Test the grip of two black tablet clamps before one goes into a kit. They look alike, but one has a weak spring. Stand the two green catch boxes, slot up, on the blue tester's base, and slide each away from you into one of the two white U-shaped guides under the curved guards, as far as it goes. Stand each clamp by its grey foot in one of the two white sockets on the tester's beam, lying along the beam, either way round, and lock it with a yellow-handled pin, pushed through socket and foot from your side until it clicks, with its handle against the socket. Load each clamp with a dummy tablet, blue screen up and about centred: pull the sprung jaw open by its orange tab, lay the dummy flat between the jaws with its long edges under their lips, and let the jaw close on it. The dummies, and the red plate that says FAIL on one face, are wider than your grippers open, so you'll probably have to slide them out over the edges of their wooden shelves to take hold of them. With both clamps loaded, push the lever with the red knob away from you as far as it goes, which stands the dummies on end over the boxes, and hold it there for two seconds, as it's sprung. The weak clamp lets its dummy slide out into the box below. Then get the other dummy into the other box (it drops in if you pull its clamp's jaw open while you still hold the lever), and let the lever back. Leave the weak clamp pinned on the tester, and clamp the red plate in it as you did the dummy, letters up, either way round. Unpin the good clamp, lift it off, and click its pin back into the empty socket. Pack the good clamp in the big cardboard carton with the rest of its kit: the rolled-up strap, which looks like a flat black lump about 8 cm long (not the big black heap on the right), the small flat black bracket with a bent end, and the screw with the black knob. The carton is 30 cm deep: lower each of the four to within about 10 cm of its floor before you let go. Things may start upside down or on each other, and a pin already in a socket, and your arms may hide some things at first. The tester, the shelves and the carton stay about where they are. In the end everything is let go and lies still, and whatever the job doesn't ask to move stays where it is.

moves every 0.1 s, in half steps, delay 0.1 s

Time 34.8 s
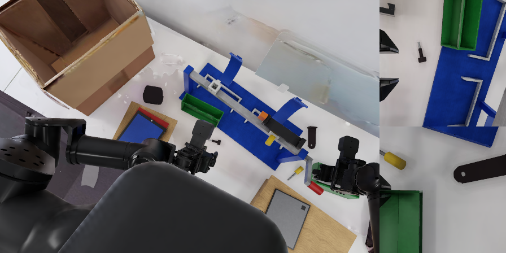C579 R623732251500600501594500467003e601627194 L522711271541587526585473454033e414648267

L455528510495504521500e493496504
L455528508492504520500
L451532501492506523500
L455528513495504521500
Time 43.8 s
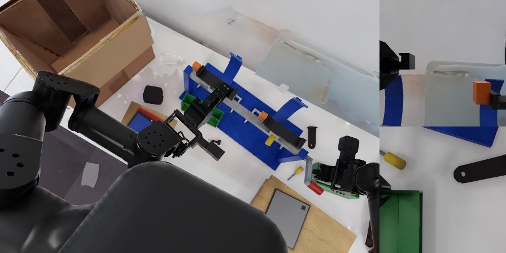C579 R623732251500600501594500467003e601627194 L532667314571501570503600495010e422636290

L506506508e503508494
L510506506504500503491e505508493
L507510505
L505506504504500503491
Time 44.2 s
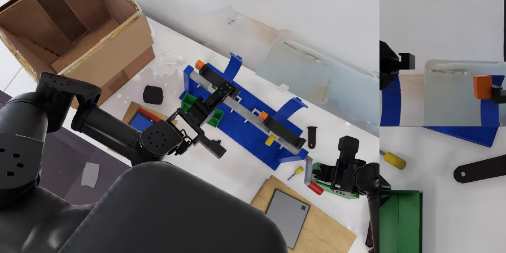C579 R623732251500600501594500467003e601627194 L534668316572501570501600498010e423637290

L500502504
hold
hold
hold
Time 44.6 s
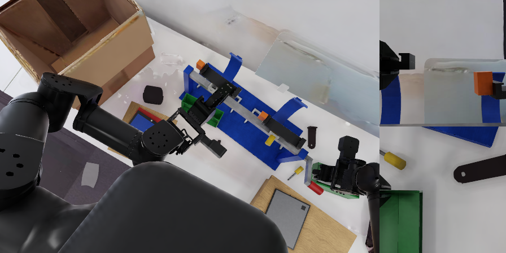C579 R623732251500600501594500467003e601627194 L534669316572500570500600499010e424637290

L497504504500498500504
L495508507
L497506504
L498504501
L498510501
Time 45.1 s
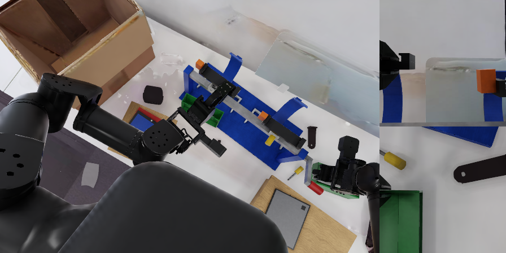C579 R623732251500600501594500467003e601627194 L534670317571500570500600500010e424638289

L498516501
L500520500
L502520499
L500516500
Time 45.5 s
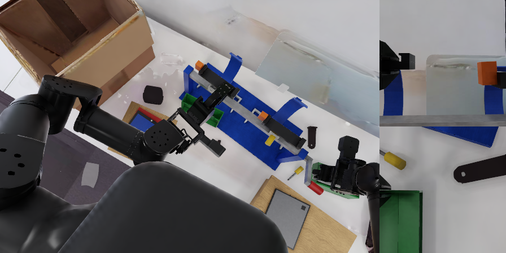C579 R623732251500600501594500467003e601627194 L534672317571500570500600500010e424638288

L500514500
L500514500
L500514500
L500514500
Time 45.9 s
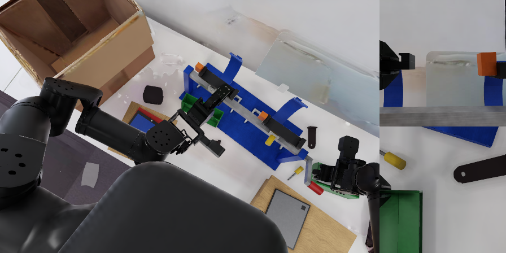C579 R623732251500600501594500467003e601627194 L534675317571500570500600500010e424639287

L500510500
L500504500
hold
hold
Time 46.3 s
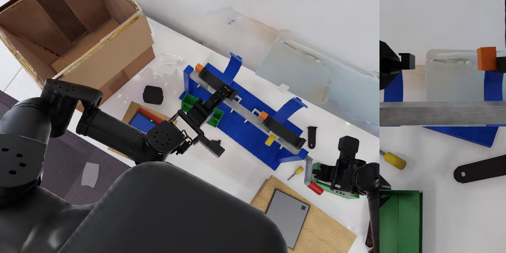C579 R623732251500600501594500467003e602627193 L534677317571500570500600500010e424640287

hold
R498470501504498500497 L500502500500498500522
R496440500511496499497 L500500500500500500522
R497446499520492496497 L478502480500500500517
R493470495525488496497 L455504458500498500505
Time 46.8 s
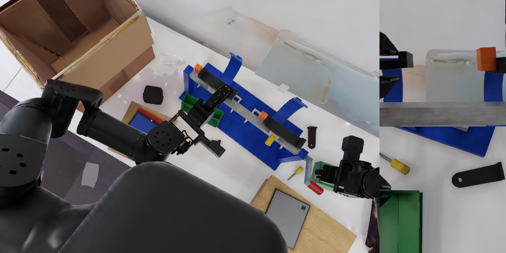C579 R622724252501600507595501469003e604624187 L533676317571499571501600500029e424640286

R485486490520488499497 L452510453
R487484489525488496497 L450520470486490494505
R486480494534486496497 L441530486476480488505
R483482484532484497497 L446534501471476488508
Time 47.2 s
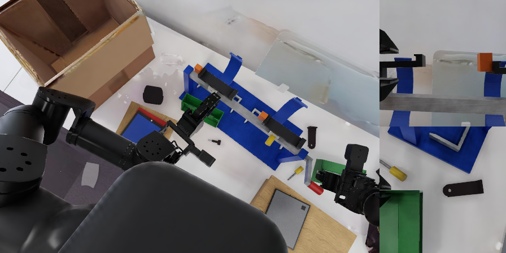C579 R620719253502596528597504478003e606618173 L524678310567501574504600495034e418642281

R480484483532484497497 L456534512471476488506
R480482483533484494497 L462528518475476486509
R476482481531484495497 L464530517473476487507
R466482479531486495497 L465530516472474485509
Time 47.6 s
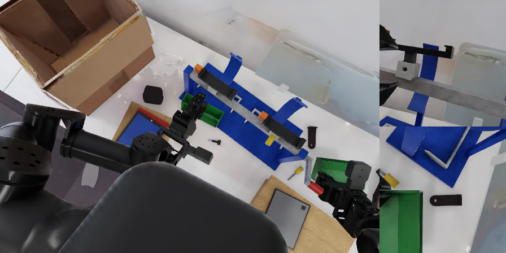C579 R616713252501584555600504492003e607608160 L514686313552513584517595474045e412646271

R462482479533488494497 L464528517474474485506e487516450
R446480474530494493497 L465528516475478486508
R437478470527500490497 L465530514476478488506
R445486477520500494497 L476518510484484491500
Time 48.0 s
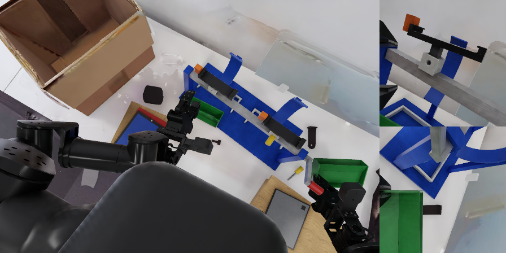C579 R609708250503569572600499497003e606604155 L508691316541523588530588463052e410648264

R445488477512506496497 L481516508485486492506
R441480482510514493497 L480518509485486492505
R423478479511514494497 L479516511484486491500
R447488485505508497497 L486512507488490495500
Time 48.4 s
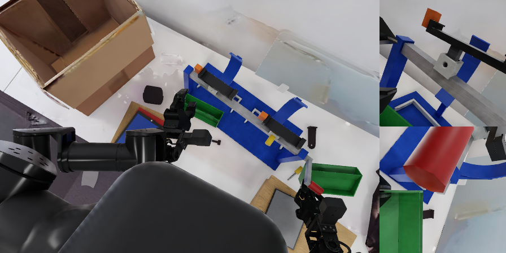C579 R598704246513561578599493489003e605603152 L504695318533531589540581457058e410649260

R447490485502510499497 L486512507488490495506
R442482485503518494497e480522479 L480518506485486492506
R423482482503518496497e470534473 L476518510484484491500
R448488487502512499497 L485512506490490494500
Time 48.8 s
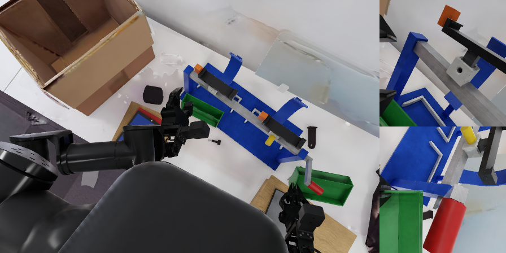C579 R587701243524558578597489479003e602607149 L500698320527539588547574453063e409650256

R451490497504512498497 L486512507488490495505
R441486500506518494497 L483520507482486491505
R420484502506518499497 L477518512484484491500
R445492499503510501497 L483512507490490494500
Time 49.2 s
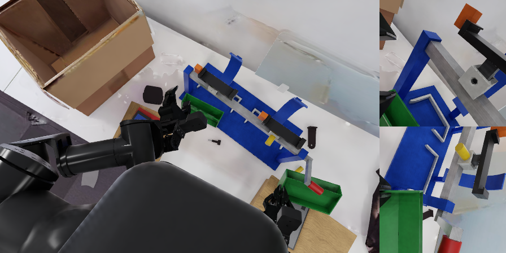C579 R575698242535555576593486467003e595614145 L497701321521546586556567450068e410650253

R451496515505506502497 L483514507488490495506
R446500526509510500497 L482520505485486492506
R432500534511510503497 L476520510484484491500
R456500523505506502497 L483514507488490495500
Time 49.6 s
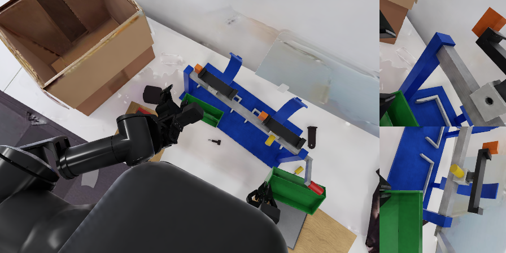C579 R564697245540552576591488460003e586625143 L493704323517553583563559450073e410651250

R465504532506502503497 L484512508488490495505e508506480
R460508548511502503497 L483518507485486492505e510508477
R450512556512502505497 L475520509485484492500
R466508538506500503497 L481514508489490497500
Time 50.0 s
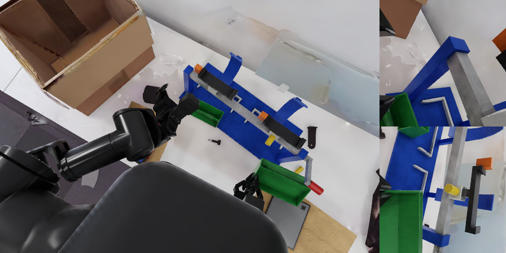C579 R555699253541548578590493457003e577634145 L490707325513560579571550450077e412652247

R470508538506498503497e459532513 L481516508488490495506
R464512551511498503497e449538518 L481520508484486491506
R458514558512500505497 L473520510482484491500
R474508541509500504497 L483514507488490495500
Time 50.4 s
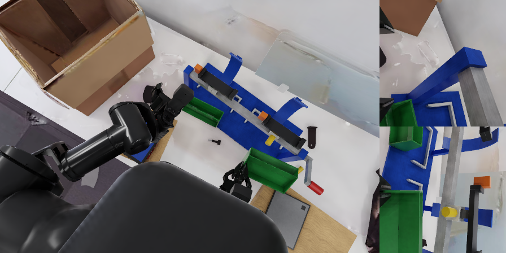C579 R548701262539545580591498458003e568642149 L486710326509568573577541452082e413653245

R478510543506502503497 L481514508488490495505
R474520554508502502497 L480520506483486493505
R469520566512502505497 L474520511483482493500
R492532561507506501497 L475522513481482490506
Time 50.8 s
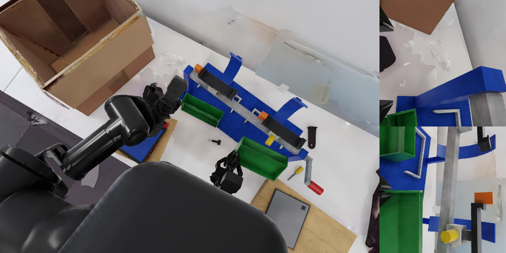C579 R543705272538542582590503456003e560649156 L482714327506575566583533455087e416654244

R510538558504510498497 L474520516481482490506
R518534551502510499497 L474518516485484492500
R530534548501512497497 L478518514484484491506
R538540546500514496497 L475522513481482490505
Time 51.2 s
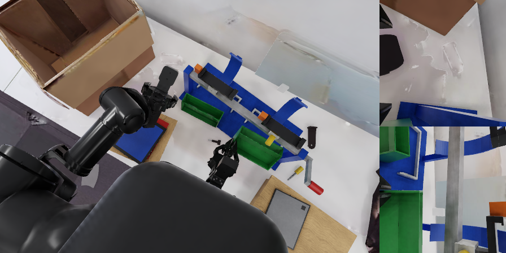C579 R545714283545540580586503450003e552655168 L477719330504583555591520463093e420656244

R534536539500512496497 L476518515484484491500
R530532536501510497497 L479516511485486492506e501498522
R528530532501510497497 L482514509485486492505e498496526
R527524529499510498497 L479512516489488497500
